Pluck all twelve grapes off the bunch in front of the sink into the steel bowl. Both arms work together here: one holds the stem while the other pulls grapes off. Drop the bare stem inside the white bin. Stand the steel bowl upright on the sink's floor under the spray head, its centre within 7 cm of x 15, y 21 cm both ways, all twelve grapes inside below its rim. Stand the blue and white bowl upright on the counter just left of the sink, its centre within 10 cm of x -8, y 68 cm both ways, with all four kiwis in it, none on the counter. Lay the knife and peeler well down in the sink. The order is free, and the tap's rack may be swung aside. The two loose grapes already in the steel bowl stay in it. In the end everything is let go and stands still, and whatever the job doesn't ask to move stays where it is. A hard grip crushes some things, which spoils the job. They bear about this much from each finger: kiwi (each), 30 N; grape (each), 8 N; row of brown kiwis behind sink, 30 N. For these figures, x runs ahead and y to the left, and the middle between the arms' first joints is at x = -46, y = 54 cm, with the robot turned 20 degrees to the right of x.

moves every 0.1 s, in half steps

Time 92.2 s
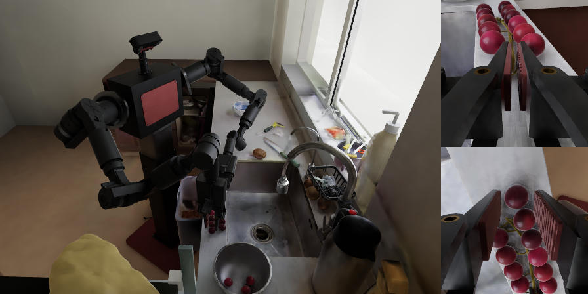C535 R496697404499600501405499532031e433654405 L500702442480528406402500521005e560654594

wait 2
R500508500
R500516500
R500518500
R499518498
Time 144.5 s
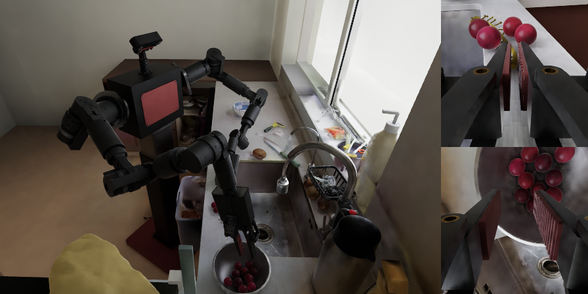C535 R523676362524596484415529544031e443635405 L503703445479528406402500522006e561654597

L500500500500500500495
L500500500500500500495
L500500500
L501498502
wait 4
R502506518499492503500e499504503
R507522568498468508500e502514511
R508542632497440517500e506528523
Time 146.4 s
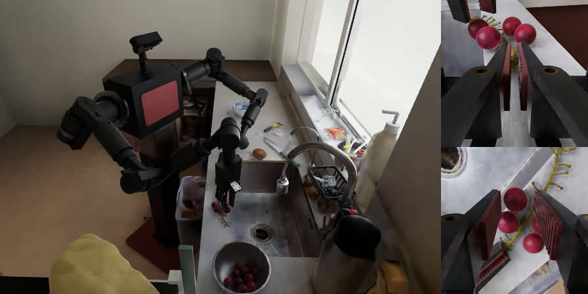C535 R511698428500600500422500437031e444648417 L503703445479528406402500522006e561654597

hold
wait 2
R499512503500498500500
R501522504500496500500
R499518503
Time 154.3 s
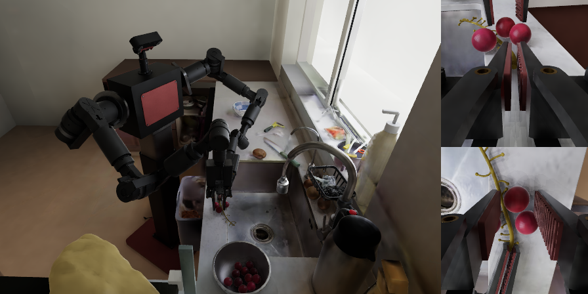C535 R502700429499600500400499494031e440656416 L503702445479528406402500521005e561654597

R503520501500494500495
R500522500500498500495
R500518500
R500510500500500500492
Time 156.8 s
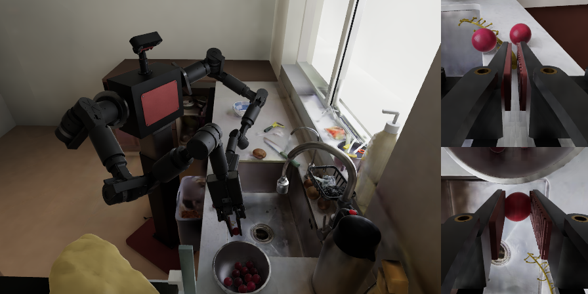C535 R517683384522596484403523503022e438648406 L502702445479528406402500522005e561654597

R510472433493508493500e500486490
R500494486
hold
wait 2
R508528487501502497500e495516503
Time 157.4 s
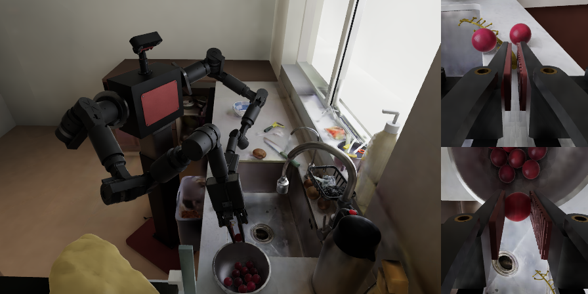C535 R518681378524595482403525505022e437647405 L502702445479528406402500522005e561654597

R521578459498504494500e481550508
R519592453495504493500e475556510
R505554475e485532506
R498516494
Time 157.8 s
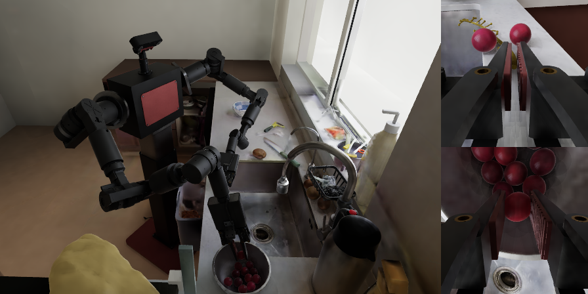C535 R521694372526594480404528507022e434655406 L502702445479528406402500522005e561654597

hold
hold
hold
R500498500500500500512
R500498500500500500512
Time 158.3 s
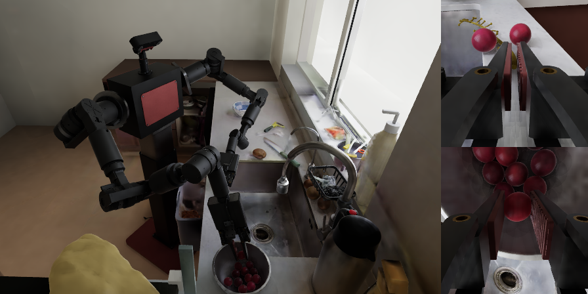C535 R521694372526594480404528507026e434655406 L502702445479528406402500522005e561654597

R500498500500500500510
hold
hold
hold
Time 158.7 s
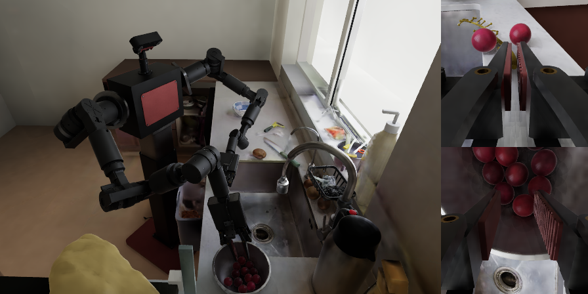C535 R521694372526594480404528506031e434654406 L502702445479528406402500522005e561654597

hold
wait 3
R500478517502496503500e509484499
R493438546503490508500e522458497
R491426550502488506500e523452499
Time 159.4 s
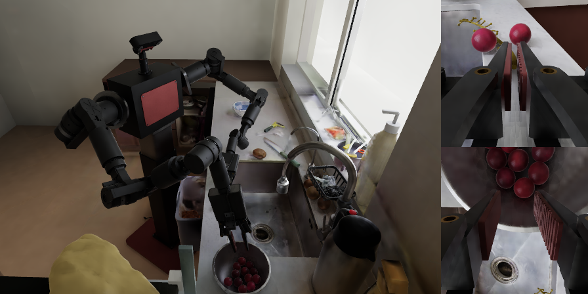C535 R520686377524595482403525503031e437650406 L502702445479528406402500522005e561654597

R495456525501492502500e512474499
R499488506
hold
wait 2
R502512538502490506500e507502510
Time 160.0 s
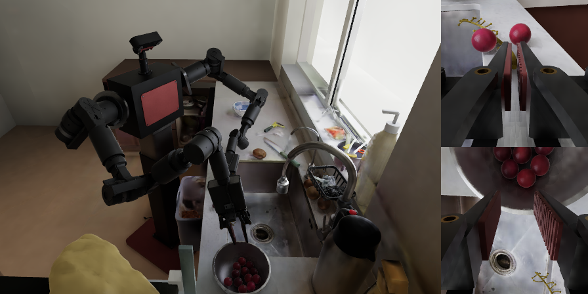C535 R520683380524596483403524499031e438648407 L502702445479528406402500522005e561654597

R499540629507466517500e517510532
R484566724513440530500e528518556
R456572765513426537500e533518570
R438556739509428535500e530514569
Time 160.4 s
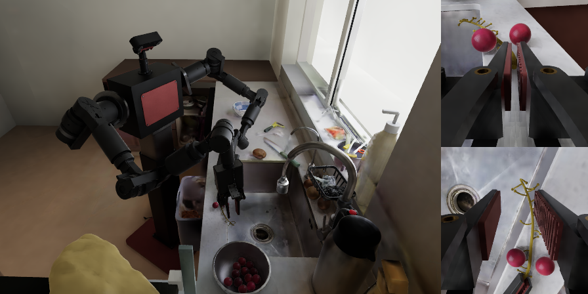C535 R513695422507600498408505461031e443650415 L502702445479528406402500522005e561654597

R446532655507450524500e521508549
R475512566502480511500e510502522
R496502515
hold
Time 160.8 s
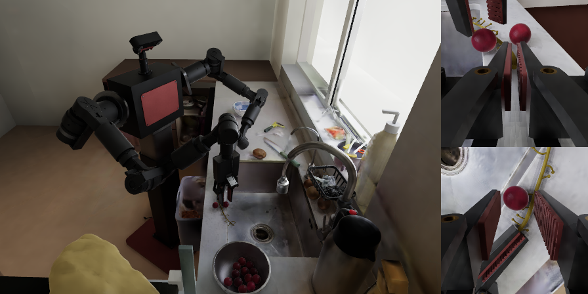C535 R509698436500600500415500447031e445651421 L502702445479528406402500522005e561654597

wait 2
R500512500
R503522501
R501520502
R501520502500498500495
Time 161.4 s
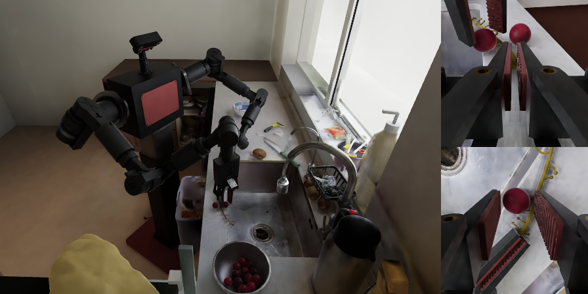C535 R509701436499600500415500447031e444653421 L502702445479528406402500522005e561654597

R500522500500498500495
R500518500
R500510500500500500492
R500504500500500500493
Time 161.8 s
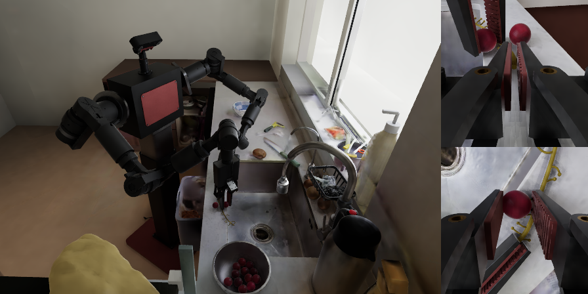C535 R509703436499600500416500446024e444654421 L502702445479528406402500522005e561654597

R505502504500500500494
R513500508
R514500510
R514500510
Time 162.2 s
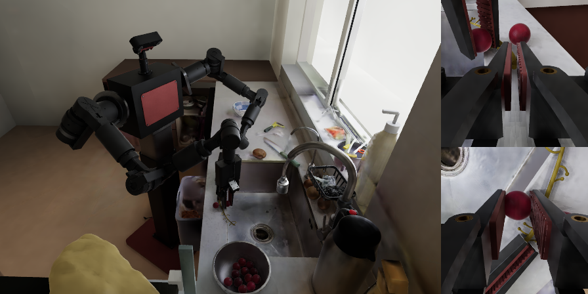C535 R511704437499600500416500446021e445653422 L503702445479528406402500522005e561654597

R507498507
R510490508
R513480508
R510484508
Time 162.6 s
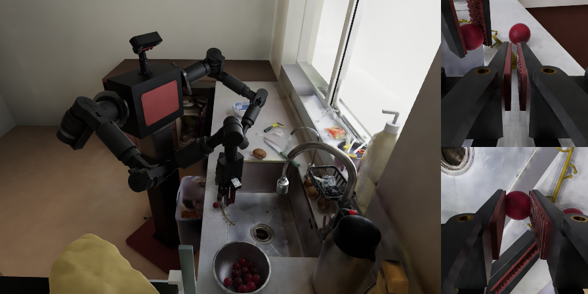C535 R513701439500600500416500446021e447651424 L503702445479528406402500522005e561654597

R504484502
R501480502
R502484499
R502494499
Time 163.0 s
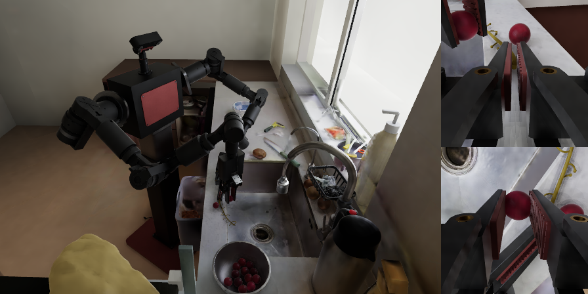C535 R513699439500600500416500446021e448649424 L503702445479528406402500522005e561654597

hold
hold
R507494468501512497500e495496486
R519474383499540488500e482484449
R526440279497572478500e465468406
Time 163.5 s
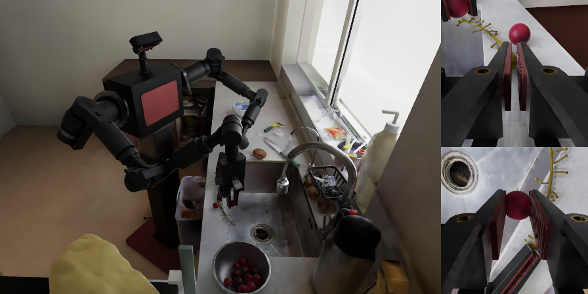C535 R516695424505600500407505464021e445647418 L503702445479528406402500522005e561654597

R514410205494592470500e447452379
R501436306496558481500e463466424
R482426311494554480500e460464431
R471406290494564473500e451458425
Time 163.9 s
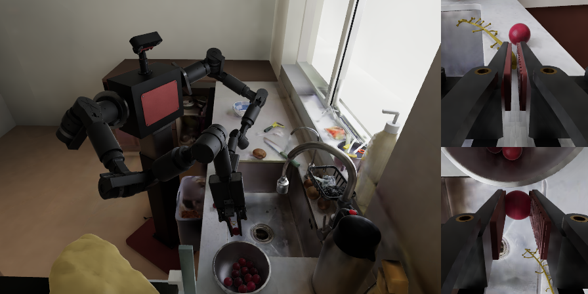C535 R516679379520598490403521511021e437640401 L503702445479528406402500522005e561654597

R465412318493552478500e454462437
R481460423496520491500e479480473
R496492483
hold
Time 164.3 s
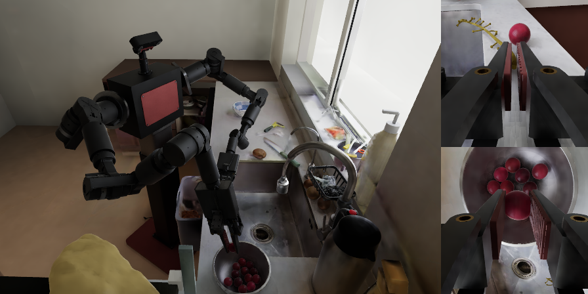C535 R513671363524596484407528526021e432636394 L503702445479528406402500522004e561654597

hold
hold
hold
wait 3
R503530486502506499500e493516500
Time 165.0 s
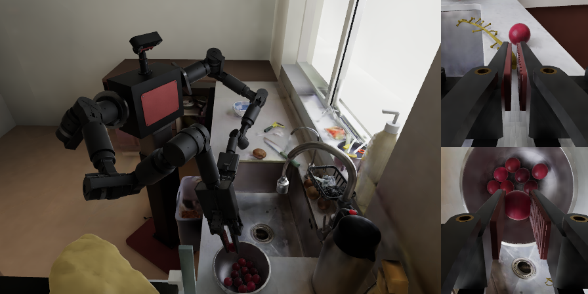C535 R513672362525596484408528527021e431637394 L503702445479528406402500522004e561654597

R506592452501516494500e473556496
R498642426500522493500e453586496
R488626436499518496500e457576498
R488564472499510498500e477538499
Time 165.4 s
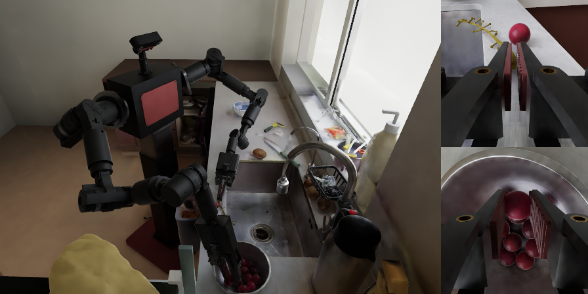C535 R512693351526595480413532538021e425649393 L503702445479528406402500522004e561654597

R495516493
hold
hold
hold
R500500500500498500513
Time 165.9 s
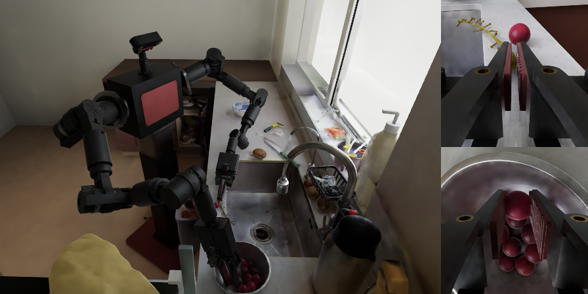C535 R512694351526594480413532538022e425650393 L503702445479528406402500522004e561654597

R500498500500498500513
R500498500500500500510
hold
hold
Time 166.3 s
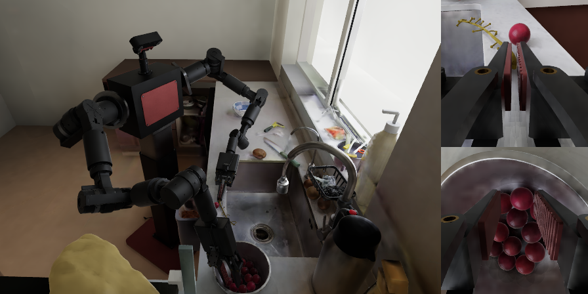C535 R512694351526594480413532538031e425649393 L503702445479528406402500522004e561654597

hold
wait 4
R501468526502498503500e512482499
R492410573505494507500e529450500
R489392580505494507500e532442500
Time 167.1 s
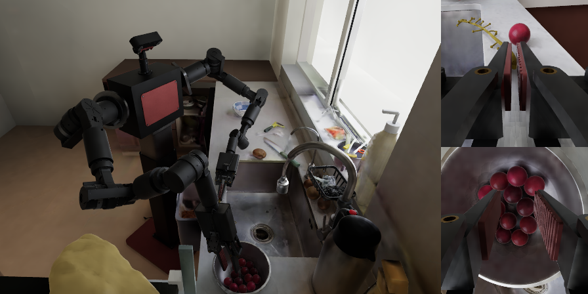C535 R511684360524596483412529537031e427645393 L503702445479528406402500522004e561654597

R495436542e517466500
R500482510
hold
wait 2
R503516544502496503500e507510510
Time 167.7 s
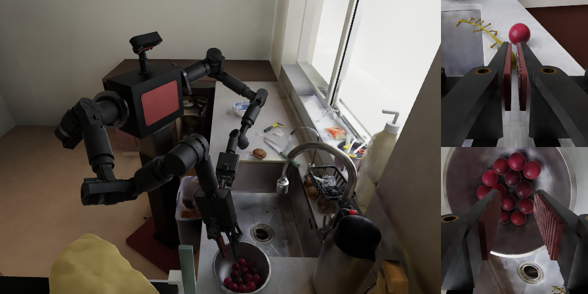C535 R511679364523596484411528536031e430642395 L503702445479528406402500522004e561654597

R504556659512486514500e524532539
R490588783521474527500e542554573
R489560701514480520500e532536553
R462552707511476519500e529538560
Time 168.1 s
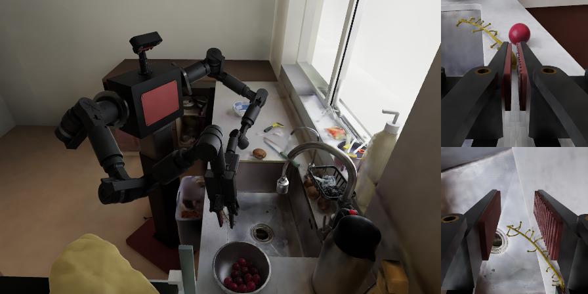C535 R508692405510599496405511528031e436649405 L503702445479528406402500522004e561654597

R430552739510474525500e531544573
R433540703507472522500e527536568
R470514584501486509500e513514533
R494502519
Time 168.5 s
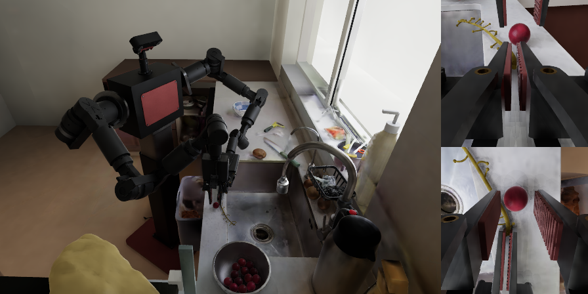C535 R499698435499600500401499515031e439655414 L503702445479528406402500522004e561654597

hold
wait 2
R500512500
R503524501
R501520502
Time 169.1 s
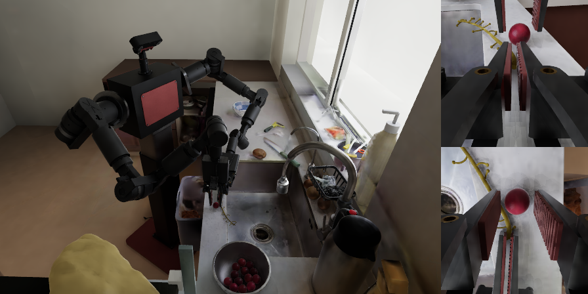C535 R499700435500600500401500515031e439656414 L503702445479528406402500522004e561654597

R500518500501500502495
R500520500501500502495
R500518500
R498510501500500500492
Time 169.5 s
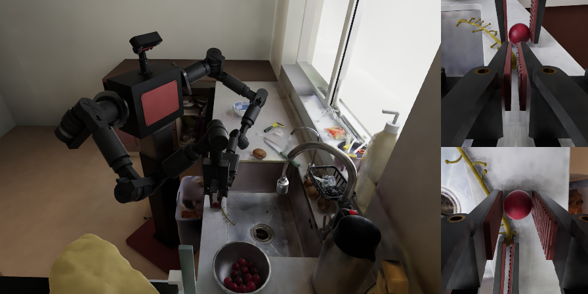C535 R499703435499600500401499515026e438657414 L503702445479528406402500522004e561654597

R500504500500500500493
R493502497500500500495
R487500495
R484500494
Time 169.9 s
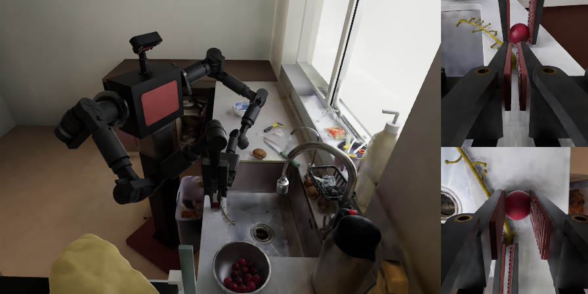C535 R498703435500600500401500515022e437658414 L502702445479528406402500522004e561654597

R484500494
R489500495
R488490496
R485480496
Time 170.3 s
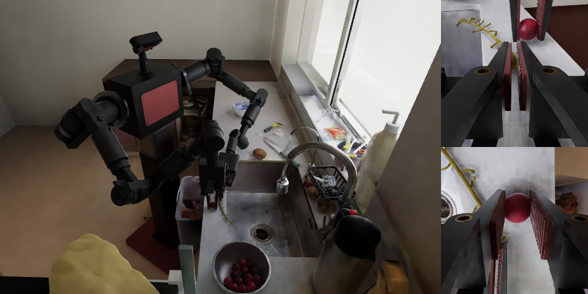C535 R495702434499600500401499515022e436658412 L502702445479528406402500522004e561654597

R489484495e495488482
R496484498e499482484
R499478498
R502484499
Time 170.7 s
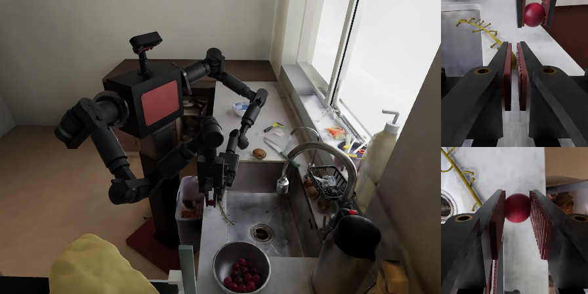C535 R494699434500600500401499515022e436656410 L502702445479528406402500522004e561654597

R502494499
hold
hold
R520492476499506496500e499496496
R569470409496520483500e501480484
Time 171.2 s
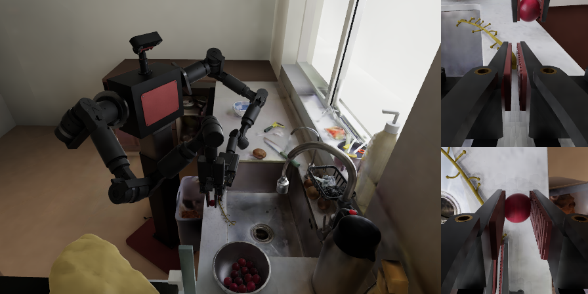C535 R498697429502600500402502518022e436654409 L502702445479528406402500522004e561654597

R610440321492534471500e504462473
R609416251487544467500e504448463
R573410227487546470500e503442462
R530422257488540479500e500448468
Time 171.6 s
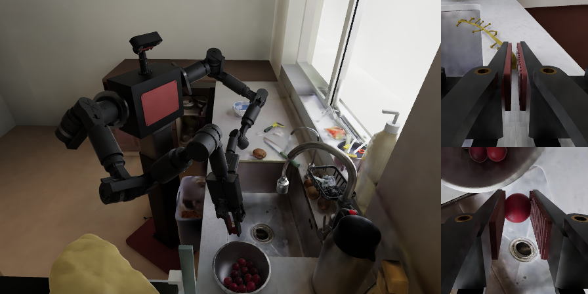C535 R516682381521597488413524542022e437645403 L502702445479528406402500522004e561654597

R503452341492526488500e500464478
R497480435497510495500e499484491
R500496486
hold
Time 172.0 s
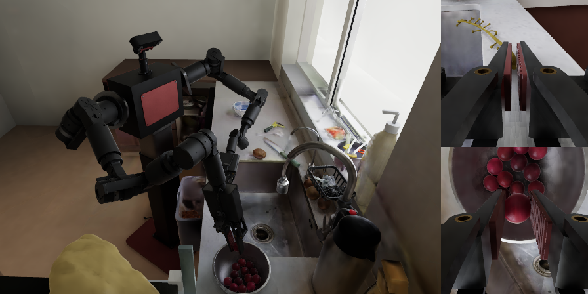C535 R516677367523596483417529548022e436642401 L502702445479528406402500522004e561654597

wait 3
R511530478499504498500e498516504
R525590434497512492500e487548509
R520610423497514492500e481560511
R503568459498508497500e487536506
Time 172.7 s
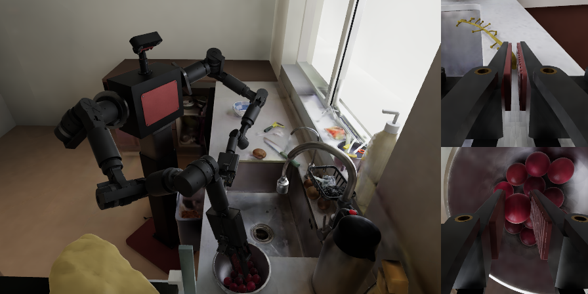C535 R519692356526595480422533553022e435649402 L502702445479528406402500522004e561654597

R499518491
hold
hold
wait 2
R500500500500500500512
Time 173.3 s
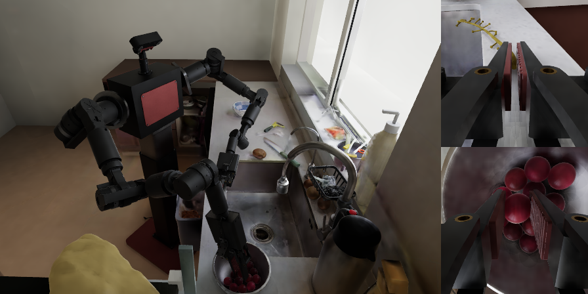C535 R519693356526594479422533553022e434650402 L502702445479528406402500522004e561654597

R500498500500500500512
R500498500500500500510
hold
hold
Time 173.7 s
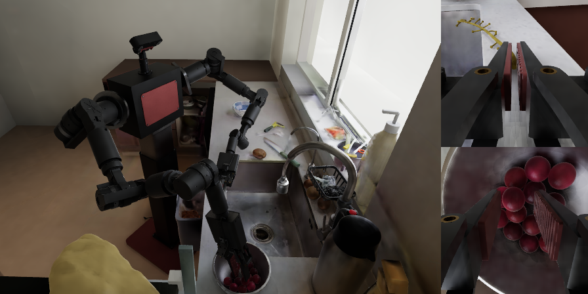C535 R519693356526594479422533553031e434649402 L502702445479528406402500522004e561654597

hold
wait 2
R502466499e509476496
R502404499e525434490
R502386499e526422492
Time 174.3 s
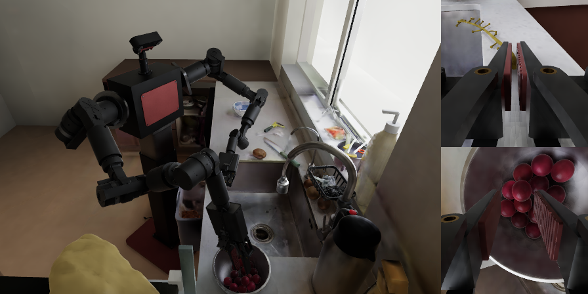C535 R520682356526594480422533553031e437644402 L502702445479528406402500522004e561654597

R502432499e514454495
R499482498
hold
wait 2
L478494507499502498496e502494496
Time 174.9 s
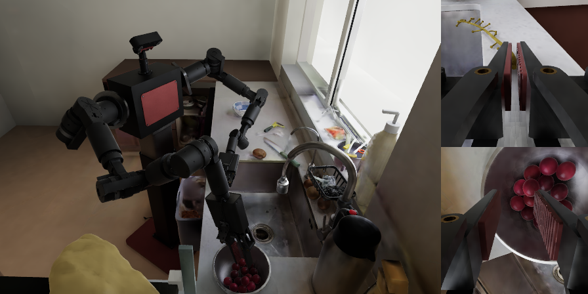C535 R520676356527594479422534553031e438639401 L502702445479528406402500522004e561653597

L432482527499508496496e503486491
L384478557500516493496e505476487
L361486587505518489496e508470483
L370504608510518486496e508468483
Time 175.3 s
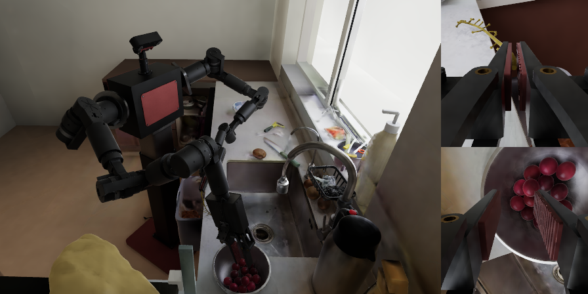C535 R520676356527594479422534553031e438639401 L480701459472532409406508532004e562650595

L396518607515516490497e507472486
L439518573510510490497e503482491
L475508531505504497497e501492494
L495500506
